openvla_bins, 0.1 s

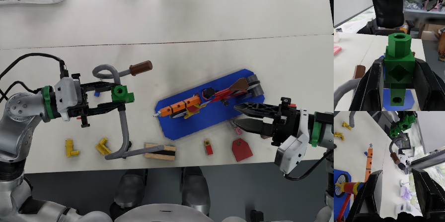R 135 8 513, -92 -17 34, -14 -67 -73, 32. L -94 -31 539, 97 -16 19, 19 97 -16, 26. Camera 862, -1 -15 -99

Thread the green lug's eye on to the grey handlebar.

128 128 128 128 128 128 103 129 131 138 126 121 122 0
